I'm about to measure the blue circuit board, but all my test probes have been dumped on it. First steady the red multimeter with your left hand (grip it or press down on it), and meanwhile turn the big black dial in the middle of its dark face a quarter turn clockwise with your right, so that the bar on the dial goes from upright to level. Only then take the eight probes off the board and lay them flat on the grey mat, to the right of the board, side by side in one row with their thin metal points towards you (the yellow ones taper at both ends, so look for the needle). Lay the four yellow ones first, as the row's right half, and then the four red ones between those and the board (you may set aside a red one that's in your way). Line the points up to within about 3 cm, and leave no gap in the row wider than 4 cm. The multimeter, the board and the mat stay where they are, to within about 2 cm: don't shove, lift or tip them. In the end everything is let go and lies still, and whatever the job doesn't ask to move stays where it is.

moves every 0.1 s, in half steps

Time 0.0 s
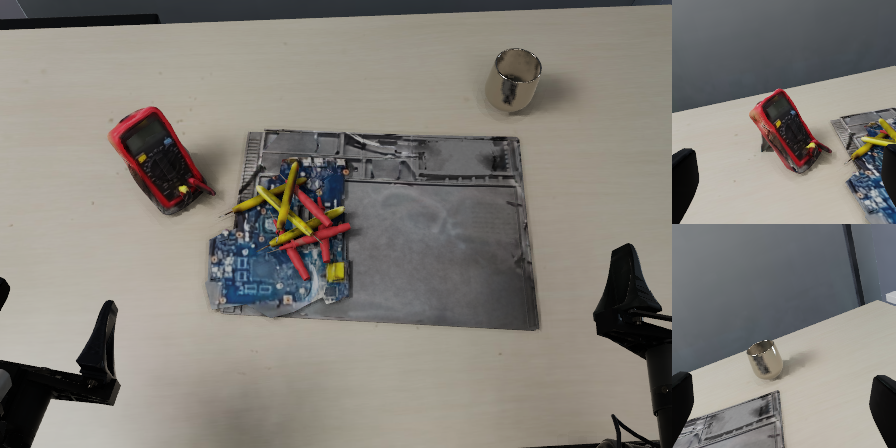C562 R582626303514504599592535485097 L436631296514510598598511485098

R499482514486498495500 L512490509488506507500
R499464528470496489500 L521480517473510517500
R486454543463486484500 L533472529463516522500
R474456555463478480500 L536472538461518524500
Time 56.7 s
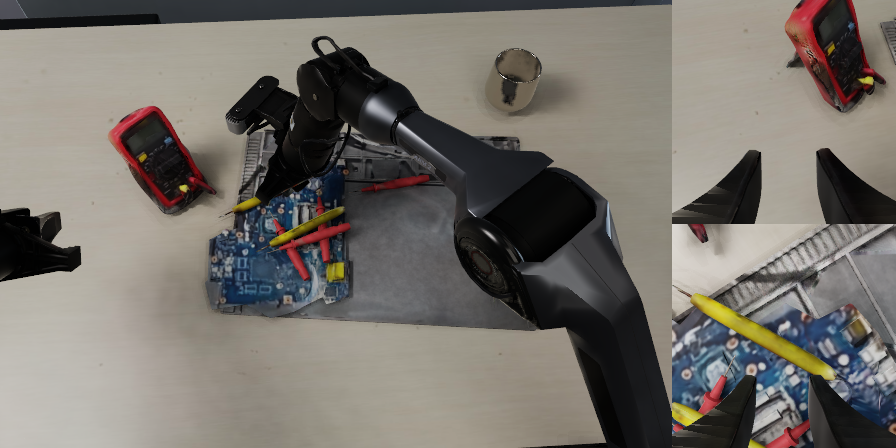C562 R487668352472596509559509580028 L421640322511567573599500485029

R472480509506512506500
R474478509506510506500
R475478511506508506500
R475478511506508506500
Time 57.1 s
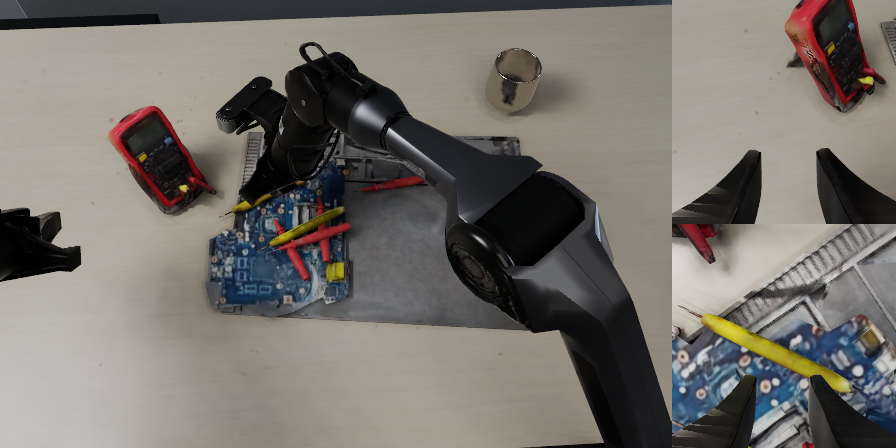C562 R483668352471595511564511576028 L421640322511567573599500485029

R477478511506508504500
R481478511491546512500
R487478511479584517500
R493478512467614523500
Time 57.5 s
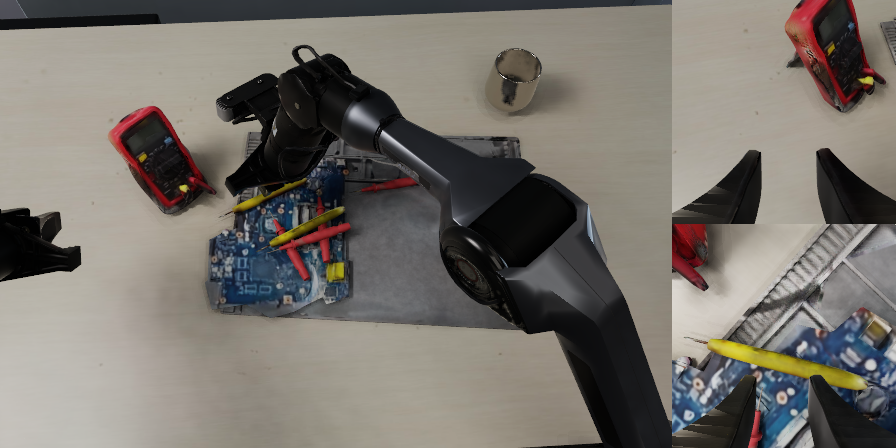C562 R481668352471595512583518553028 L421640322511567573599500485029

R495480512465624524500
R498480510463626524500
R498478510463628524500
R497470512463628526500
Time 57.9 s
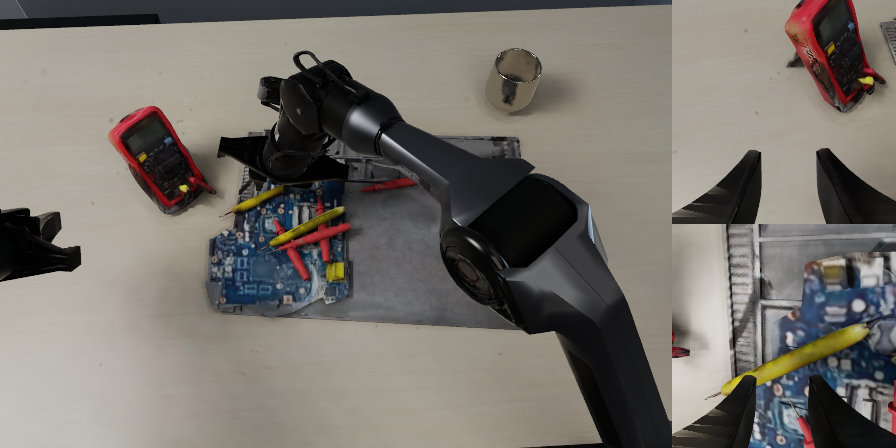C562 R481670351472595512594530481028 L421640322511567573599500485029

R497468514463630526500
R497468514463628526500
R497470514463628526500
R499472512477588519500
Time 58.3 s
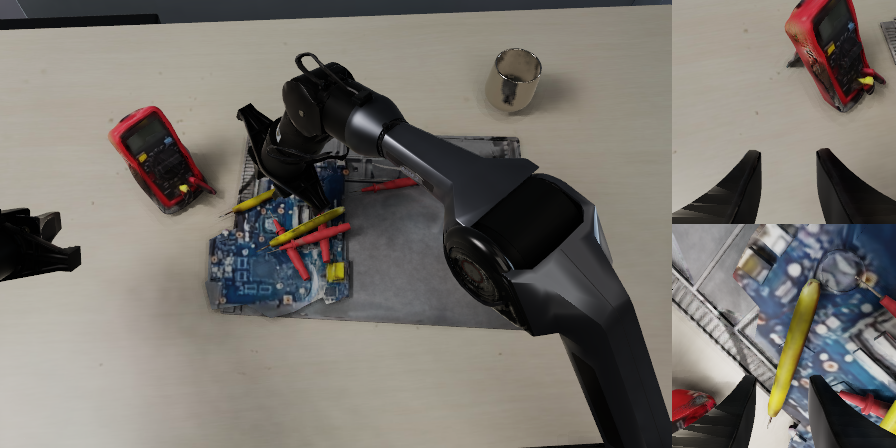C562 R480669351472595512554526420028 L421640322511567573599500485029

R499472512491546512500
R498470510502514506500
R498470510506504504500
R498470510506500504500
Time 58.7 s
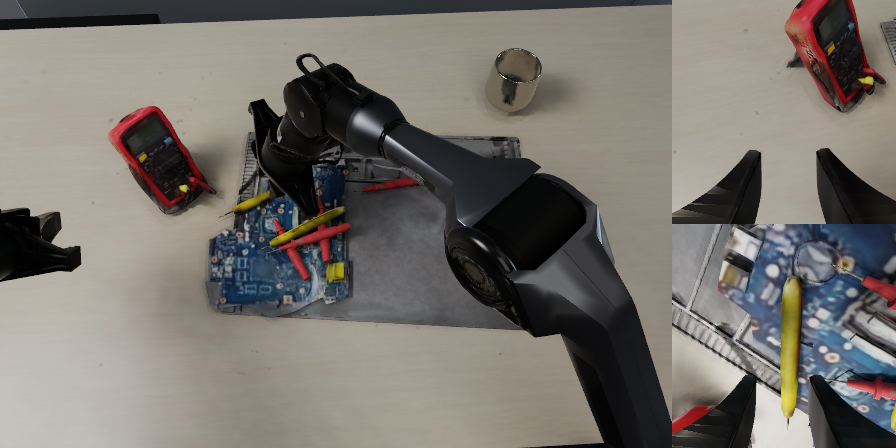C562 R480669351471595512542524412028 L421640322511567573599500485029

R498472510506500504500
R498478508
R500484508
R500490506
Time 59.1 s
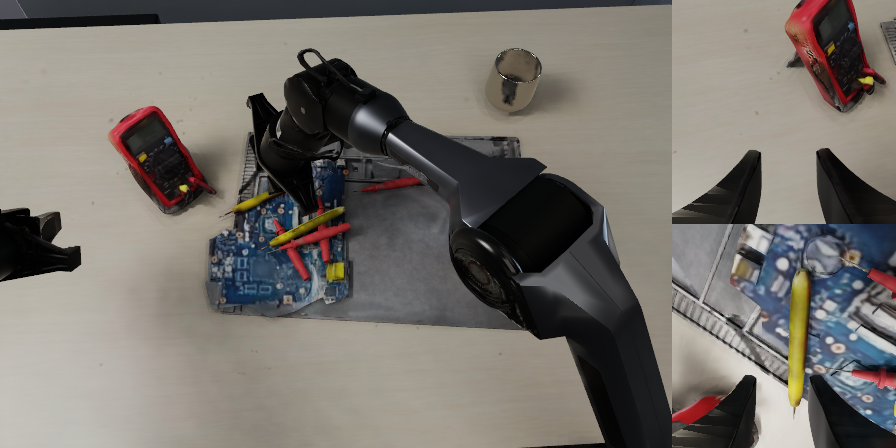C562 R480666352470594514542526413028 L421640322511567573599500485029

R500494506
R502496504
hold
hold
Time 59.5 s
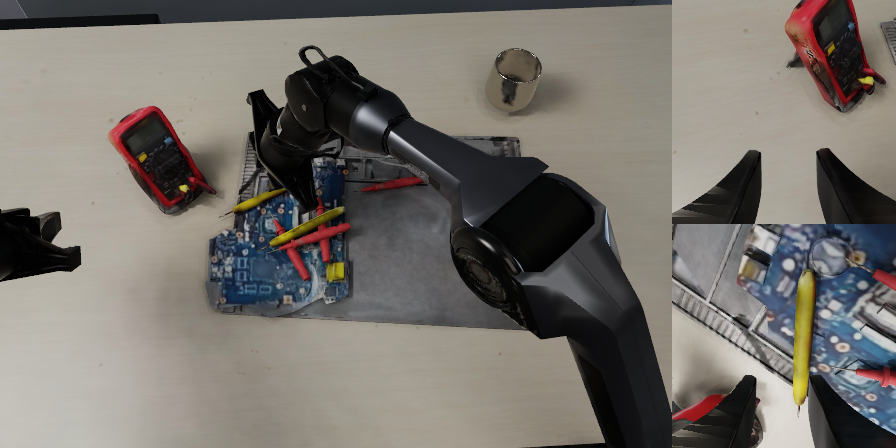C562 R480665352469594514541527413028 L421640322511567573599500485029

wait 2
R498526502492500494500
R498550504487500487500
R502566500483500483500
R508574492481500481500
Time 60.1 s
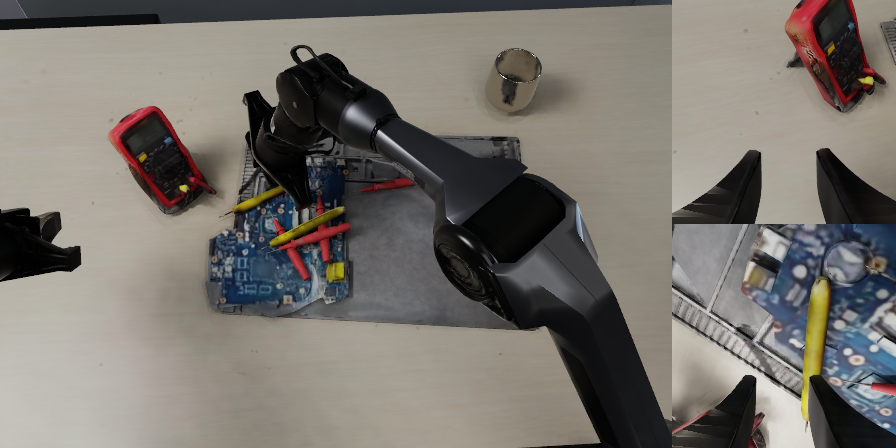C562 R479670354473596511542522412028 L421640322511567573599500485029

R509562488485500485500
R507548488488500489500
R504534490492500492500
R502526490492500494500
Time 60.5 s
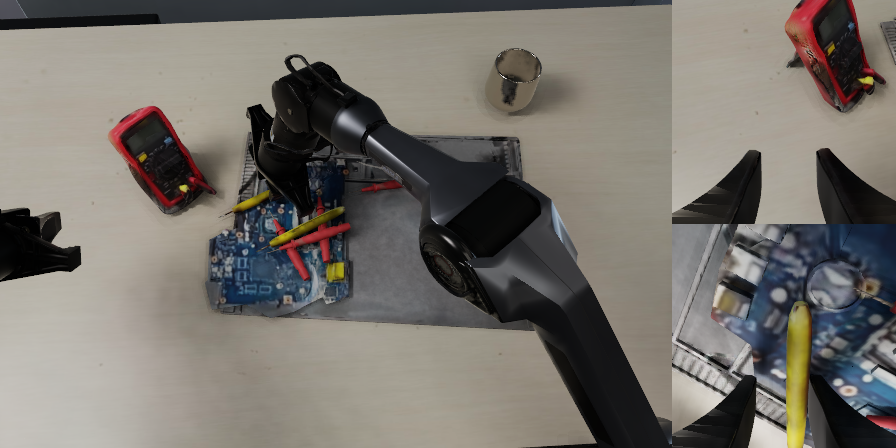C562 R479676354477597507543517411028 L421640322511567573599500485029

R502520490494498494500
R503518488494498496500
R503514488494498496500
R503514488496500496500
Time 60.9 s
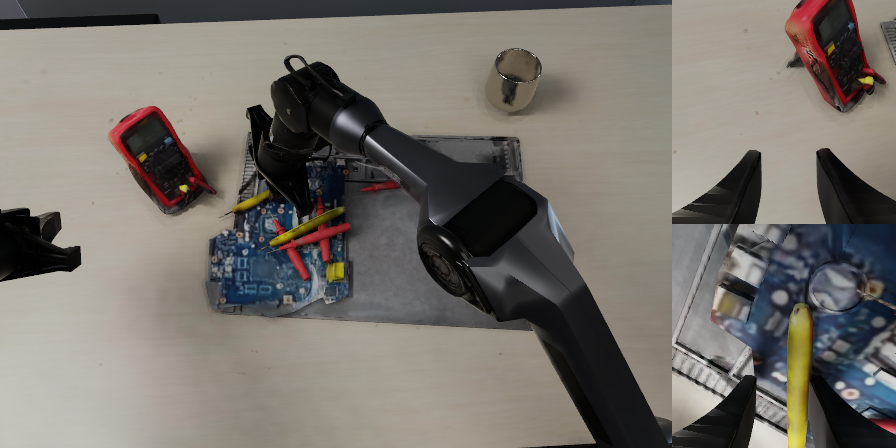C562 R479676354477597507543516411028 L421640322511567573599500485029

R503514488496500496478
R502512490496500496478
R502512490496498496490
R500510492
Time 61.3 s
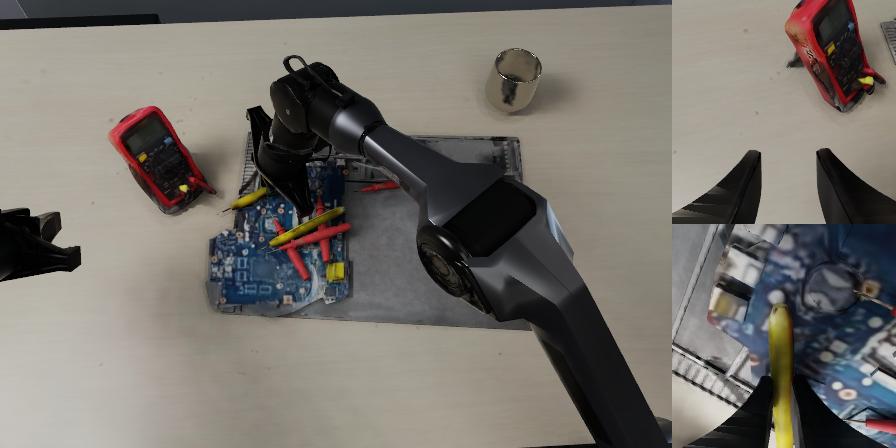C562 R480677354478597506543516411009 L421640322511567573599500485029

R500510492
R502508494
R502500496502500502500
R502490496506500506500
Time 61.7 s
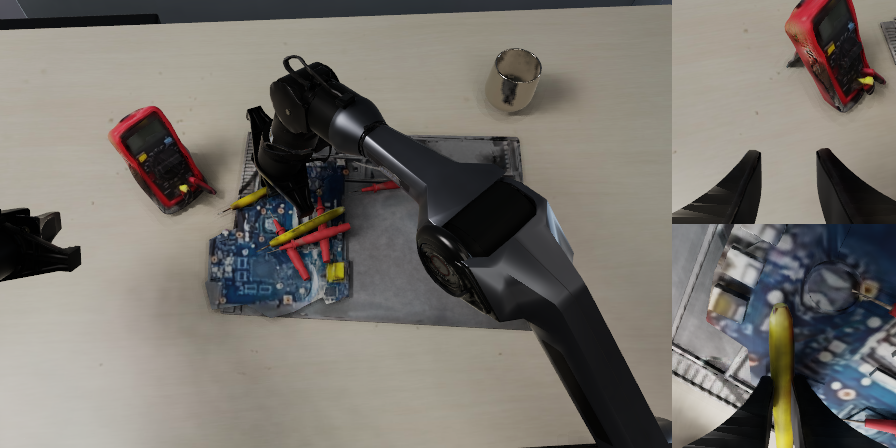C562 R480677354478597506543516411009 L421640322511567573599500485029

R502470498510500510500
R498452500511500513500
R494428504515498517500
R487402511519500521500
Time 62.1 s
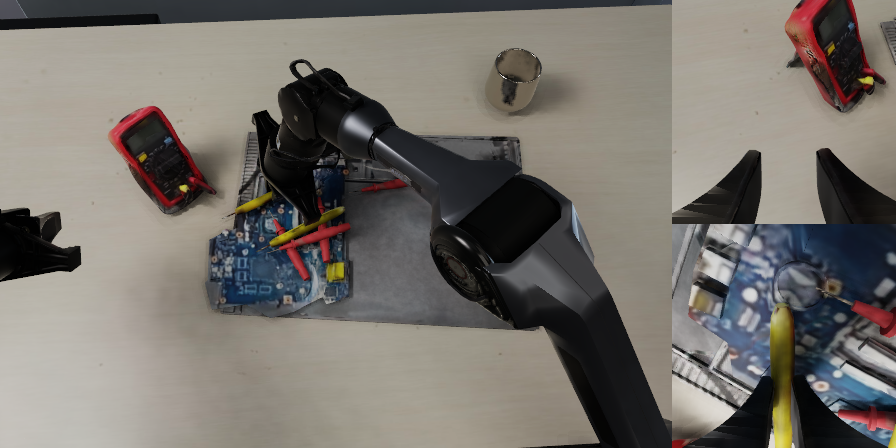C562 R482673351476597508543518411009 L421640322511567573599500485029

R485414515517500519500
R487440517513500515500
R491464516510500508500
R495474514508500506500
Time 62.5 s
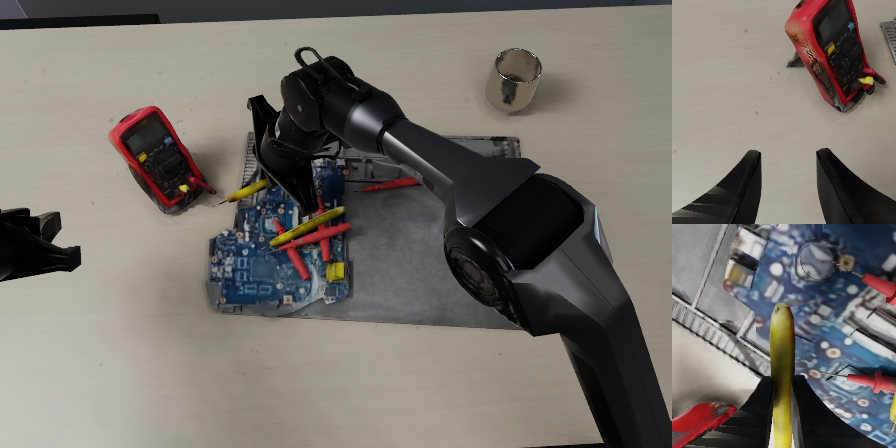C562 R480667351472595511542523412009 L421640322511567573599500485029

R495474514508500508500
R493474514508500508500
R495476514508500506500
R498482510504500504500
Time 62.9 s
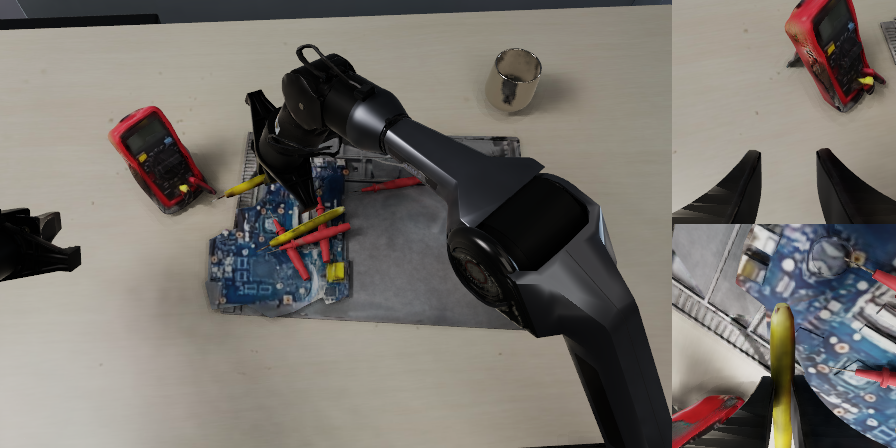C562 R480665352470595514542526413009 L421640322511567573599500485029

R500488506
R500494504
R498494502
R498496502
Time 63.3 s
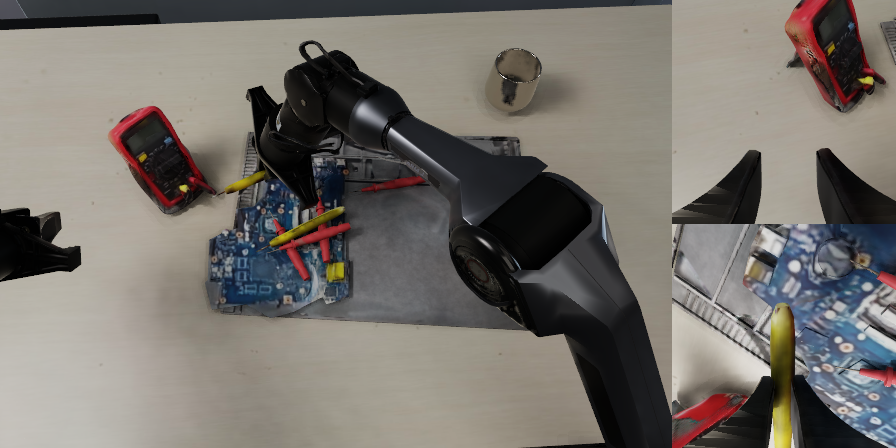C562 R480664353470594514542527413009 L421640322511567573599500485029

hold
hold
hold
hold
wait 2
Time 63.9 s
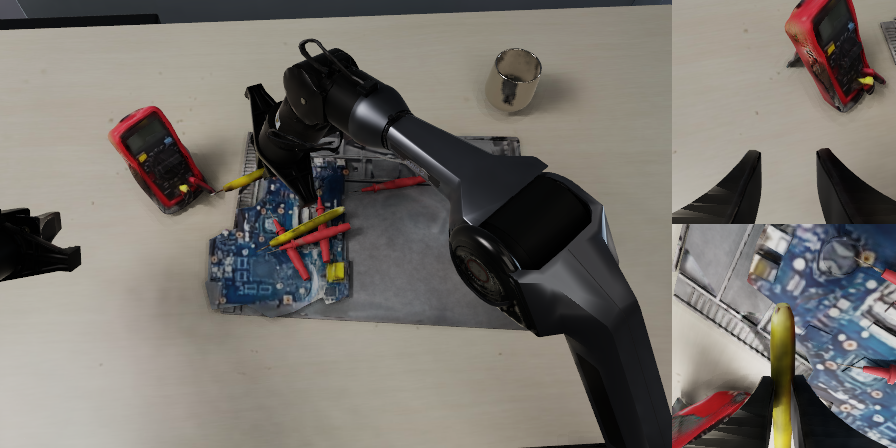C562 R480664353469594515542527413009 L421640322511567573599500485029

hold
R531502489500490494500
R559504481500478490500
R571504477501474488500
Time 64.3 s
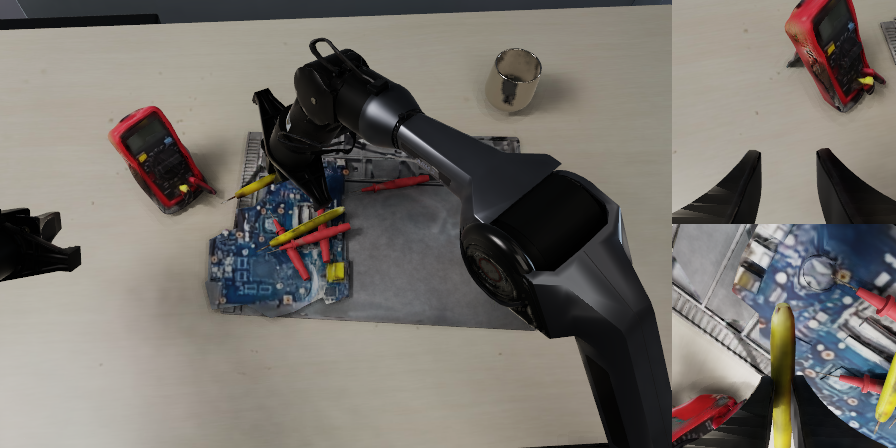C562 R485664351472595512549525416009 L421640322511567573599500485029

R577502479501470486500
R579502478501470486500
R583502472499466486500
R587504470499466486500
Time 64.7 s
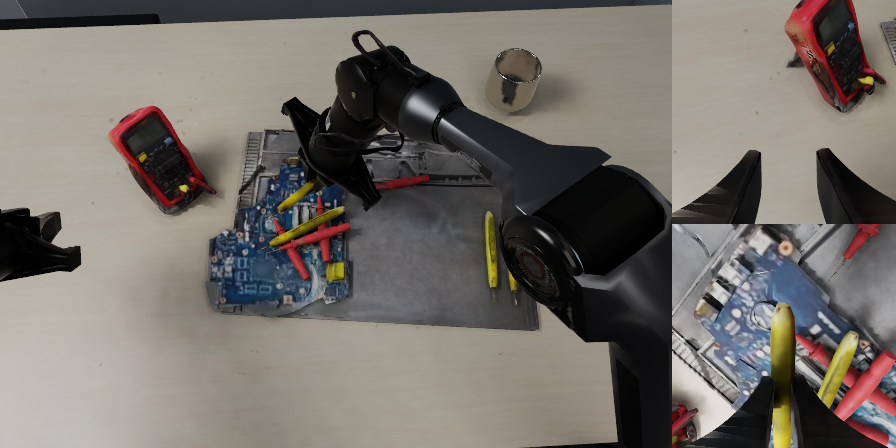C562 R498664348476597508564522426009 L421640322511567573599500485029

R587504470497464486500
R587504470497464486500
R588504468497464486500
R590504468495464486500
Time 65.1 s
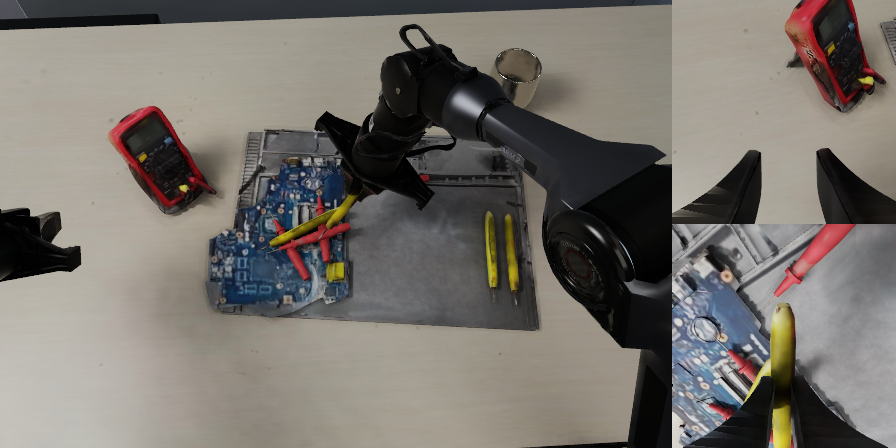C562 R512663344481598502578517439009 L421640322511567573599500485029

R590504468495464486500
R591506470495464486500
R594506468495464486500
R594506468495462488500
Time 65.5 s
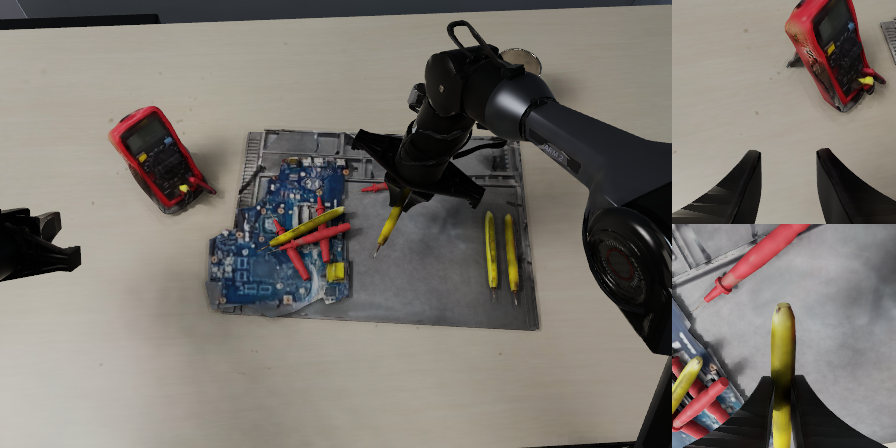C562 R526663340486599497589511455009 L421640322511567573599500485029

R594506468493462488500
R592506468493462488500
R590512468491462488500
R588518468491462488500
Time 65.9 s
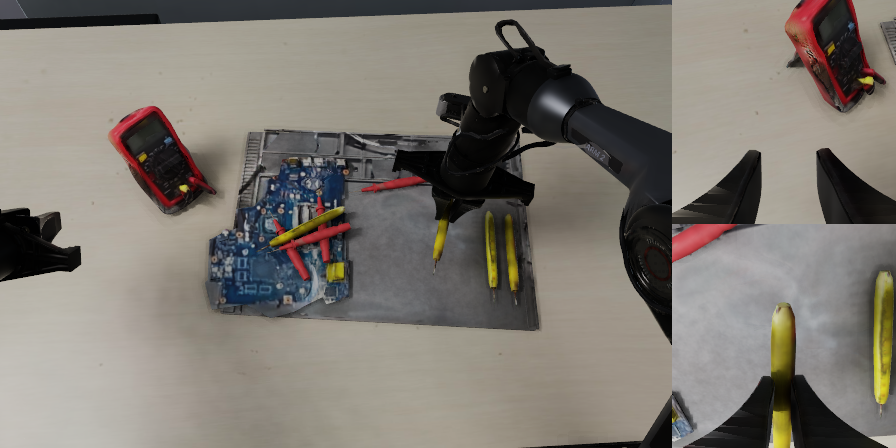C562 R540663336492599491596505474009 L421640322511567573599500485029

R561516477492474492500
R543532482494476494500
R529542487494478494500
R527550489494478494500
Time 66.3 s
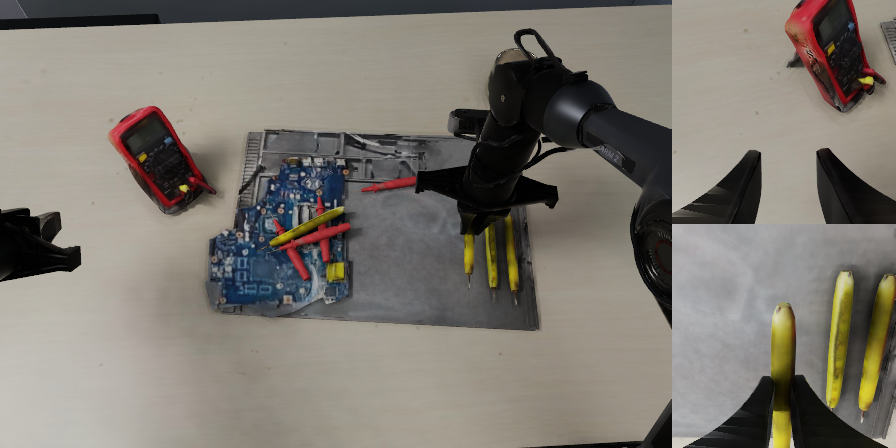C562 R546666333496599487599502486009 L421640322511567573599500485029

R520542493494484494500
R514540495496492496500
R510538496
R508538496
